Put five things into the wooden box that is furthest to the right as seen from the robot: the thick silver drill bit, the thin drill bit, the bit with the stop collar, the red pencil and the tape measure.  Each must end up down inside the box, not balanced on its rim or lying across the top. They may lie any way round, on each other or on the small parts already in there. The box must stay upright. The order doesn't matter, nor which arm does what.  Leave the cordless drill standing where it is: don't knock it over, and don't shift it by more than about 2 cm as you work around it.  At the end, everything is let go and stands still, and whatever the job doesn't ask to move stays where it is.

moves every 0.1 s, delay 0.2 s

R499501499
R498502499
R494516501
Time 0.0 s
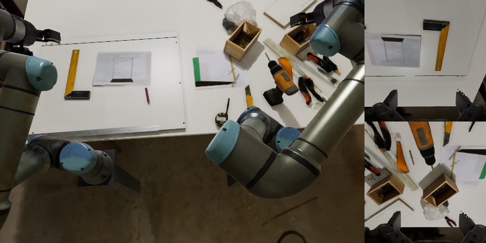C569 R609674407497587549400499495087 L381674395498588548400500496088

R490529503499501500500
R483550506496503502485
R478560507494506503485
R474569508489510504470
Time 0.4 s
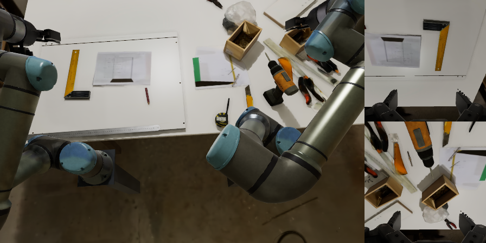C569 R606681408497587549400499496087 L381674395498588548400500496088

R473569508487513505482
R471569508484515505469
R470570507485516505482
R467568506484516503468
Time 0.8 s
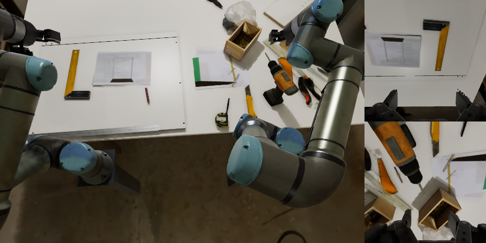C569 R597705411498593537401494509058 L381674395498588548400500496088

R466568506485516503481
R463566505485516502483
R463566504485517502492
R466565503487515501500
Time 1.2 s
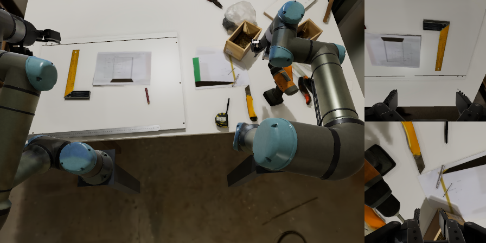C569 R585730413499598518405493531028 L381674395498588548400500496088

R471566503489513500500
R485560504493508500500
R495555504495505500500
R502538504
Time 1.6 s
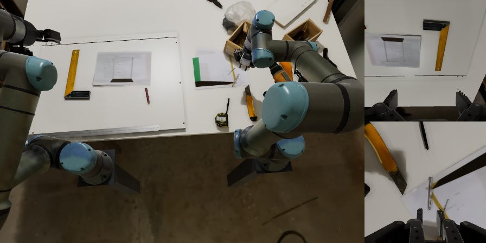C569 R573754414500600503412498548024 L381674395498588548400500496088

R501526502
R501510501
R501505500
hold
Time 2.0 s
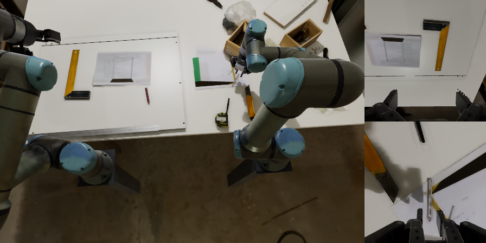C569 R573767415500600500414500551024 L381674395498588548400500496088

hold
R497504497
R494509494
R492515492
R492518493
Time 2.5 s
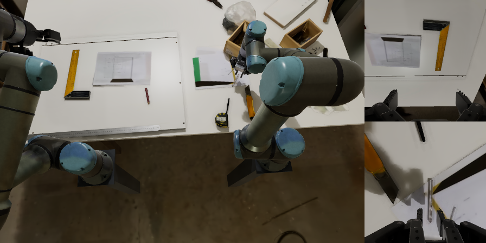C569 R573769415500600500414500551024 L381674395498588548400500496088

R495517496
R497514498
R499509499
R499507499
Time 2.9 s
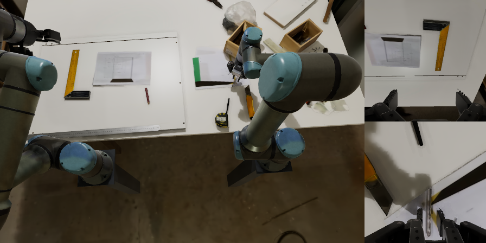C569 R570774413500600500414500551024 L381674395498588548400500496088

R500505500
R500505500
R500503500
R500502500
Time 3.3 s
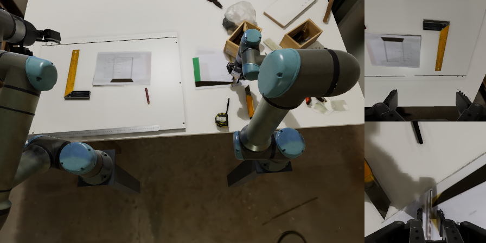C569 R570777413500600500414500551024 L381674395498588548400500496088

hold
hold
R500500500500501500476
R500500500500500500476
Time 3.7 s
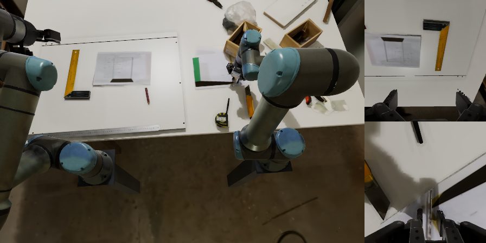C569 R570777413500600500414500551024 L381674395498588548400500496088

R500500500500500500476
R500500500500500500490
R500500500500500500494
R500500500500500500494
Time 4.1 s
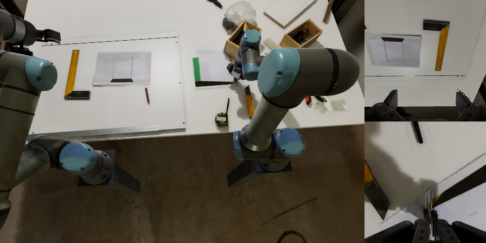C569 R570777413500600500414500551006 L381674395498588548400500496088

R500493500500500500494
R500486500
R500479503
R500479506
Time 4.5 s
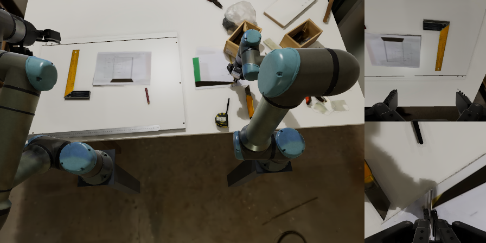C569 R570776412500600499414500551006 L381674395498588548400500496088

R502470518
R503462528501501500494
R509451542501503500494
R513447547500505500494
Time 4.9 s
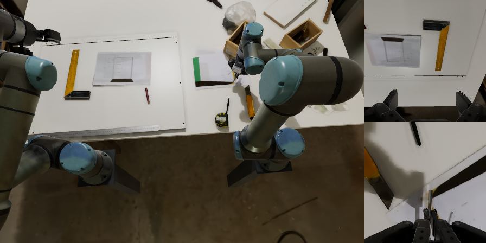C569 R571768416500600499414500551006 L381674395498588548400500496088

R526451549500507500494
R535460545500507500494
R552476540500508500494
R561484538500509500494
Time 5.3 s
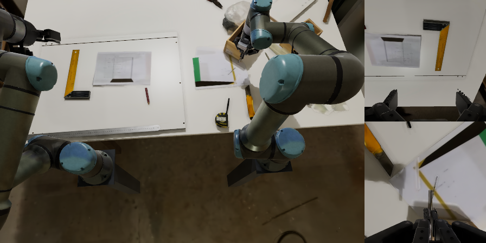C569 R577750433500600500418500557006 L381674395498588548400500496088

R570495534500510500494
R571499531500509499494
R572504528500509500494
R572505527500509500494
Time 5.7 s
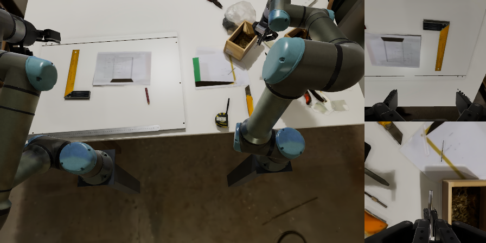C569 R599745446500600500425500566006 L381674395498588548400500496088

R573506528500509500494
R572507528500509500494
R573507528500509500494
R572507527500509500494
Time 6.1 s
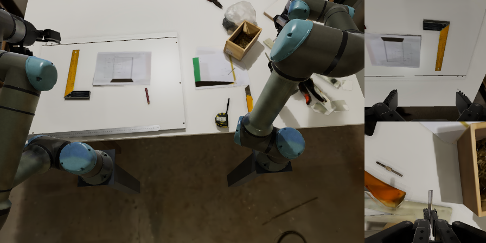C569 R626746457500600500433500574006 L381674395498588548400500496088

R571506527500507500494
R571506528500505500494
R560506524
R549506520
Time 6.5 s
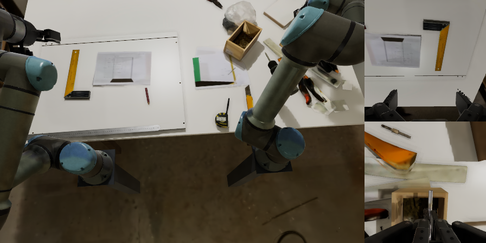C569 R652749467500600500441500581006 L381674395498588548400500496088

R528505512
R517505507
R504503502
R503501501
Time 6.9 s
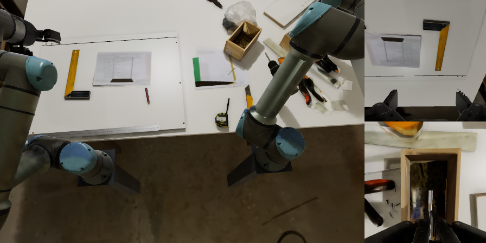C569 R668751473500600500442500581006 L381674395498588548400500496088

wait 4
R499506501500501500494
R498512501
R498527501
R498538500
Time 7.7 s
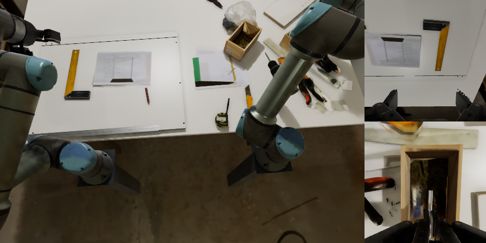C569 R669752474500600500442500582006 L381674395498588548400500496088

R499538500
R499531500
R499520500
R498515499
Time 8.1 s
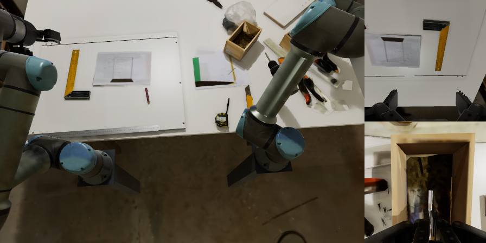C569 R669764474500600500443500582006 L381674395498588548400500496088

R498508499500501500514
R499506499500501500506
R499503500500500500506
R499502500
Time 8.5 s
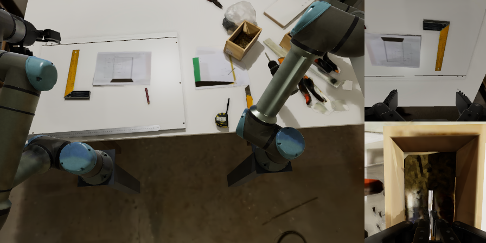C569 R669769474500600500443500582010 L381674395498588548400500496088

hold
hold
hold
R499493500
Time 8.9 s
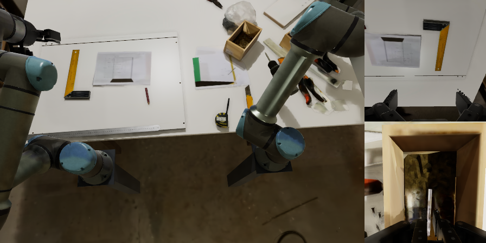C569 R669770474500600500443500582012 L381674395498588548400500496088

R499486500
R500472500
R500463501
R495465498
R490473495
R473475486
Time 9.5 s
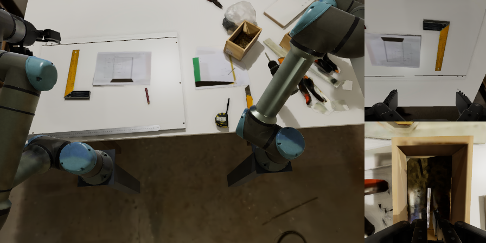C569 R669761474500600500443500582012 L381674395498588548400500496088

R460472479
R444470472500499500500
R438471470500498500500
R432475470500497500512
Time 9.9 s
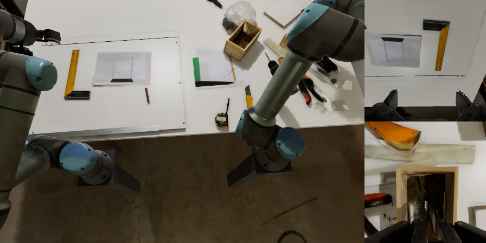C569 R658751468500600500443500582012 L381674395498588548400500496088

R431478472500496500512
R428485474500496500512
R427488476500496500500
R426495478500496499500
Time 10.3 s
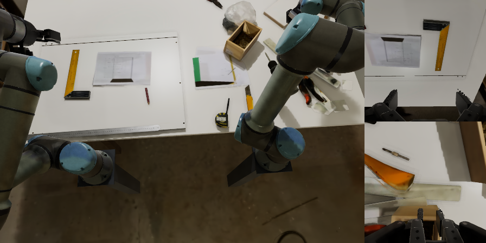C569 R634743458500600500439500579023 L381674395498588548400500496088

R426499479500496499500
R426507479500496499500
R427511479500496500500
R430518476501496500500
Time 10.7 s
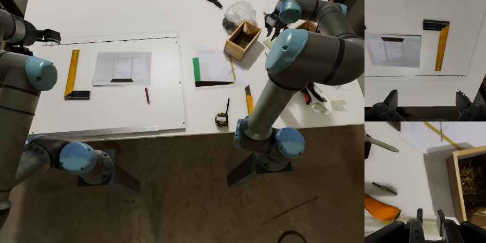C569 R606742449500600499435501576024 L381674395498588548400500496088

R433523472501496500500
R443530466500497500500
R452535463500497500500
R470540469
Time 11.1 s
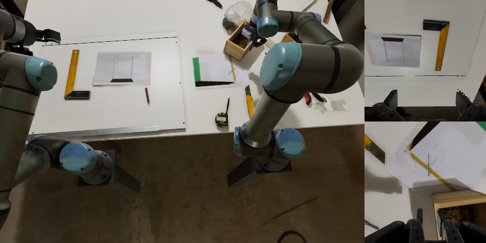C569 R581749440500600500431500573024 L381674395498588548400500496088

R482542478
R494534490
R497524495
R499510500
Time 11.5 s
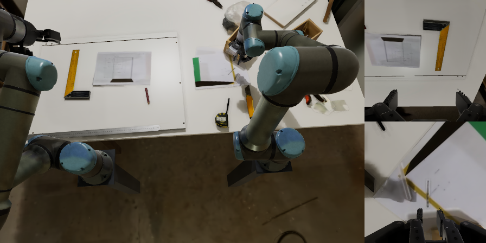C569 R570764430500600500430500571024 L381674395498588548400500496088

R499505500
hold
hold
hold
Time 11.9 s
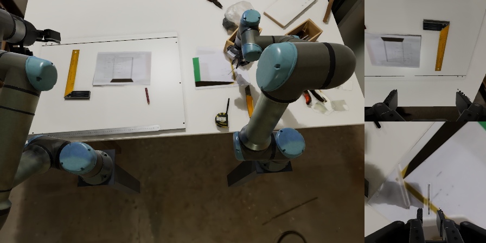C569 R570768429500600500430500571024 L381674395498588548400500496088

hold
R497503497
R493507494
R491514491
R492518492
R495518494
R497515497
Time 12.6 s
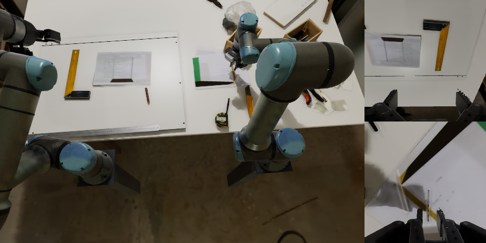C569 R568771427500600500430500571024 L381674395498588548400500496088

R499510499
R500507499
R500505499
R500504499
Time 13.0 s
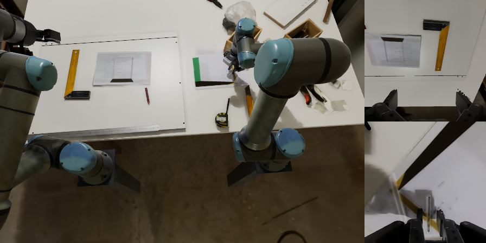C569 R566776426500600500430500571024 L381674395498588548400500496088

R500503500
R500502500
hold
hold
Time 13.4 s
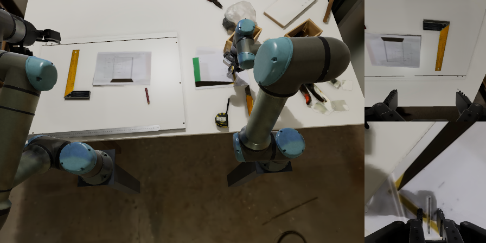C569 R566777426500600500430500571024 L381674395498588548400500496088

R500500499500500500476
R500500499500499500476
R500500499500499500476
R500500500500500500490
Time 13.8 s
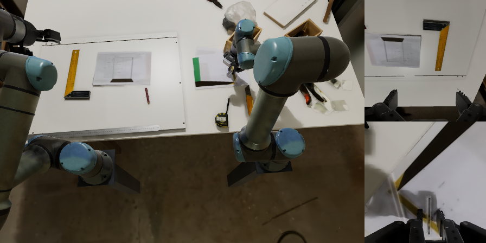C569 R566778426500600500430500571017 L381674395498588548400500496088

hold
hold
hold
hold
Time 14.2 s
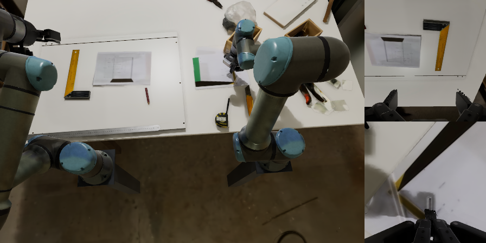C569 R566778426500600500430500571002 L381674395498588548400500496088

R500493500
R500486500
R504470503
R507460505
R517447514
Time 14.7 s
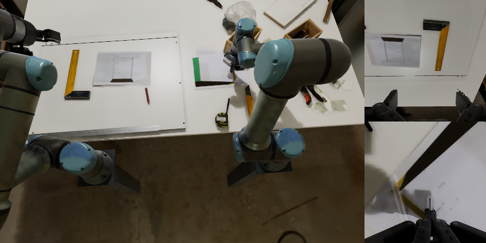C569 R567775426500600500430501571002 L381674395498588548400500496088

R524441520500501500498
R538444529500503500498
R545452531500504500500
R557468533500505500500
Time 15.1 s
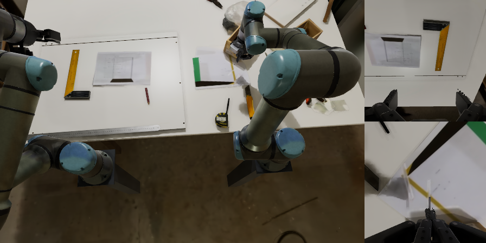C569 R573756431500600499430501572000 L381674395498588548400500496088

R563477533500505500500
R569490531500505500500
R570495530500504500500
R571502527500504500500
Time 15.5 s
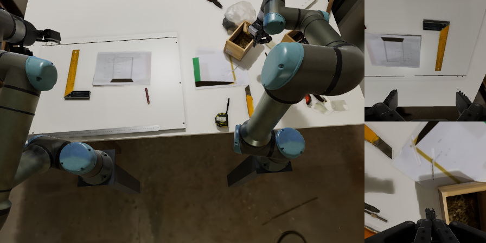C569 R593744443500600500435500576000 L381674395498588548400500496088

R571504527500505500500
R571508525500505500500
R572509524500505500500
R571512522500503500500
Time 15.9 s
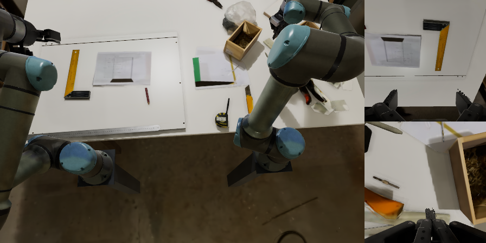C569 R619744453500600500439500579000 L381674395498588548400500496088

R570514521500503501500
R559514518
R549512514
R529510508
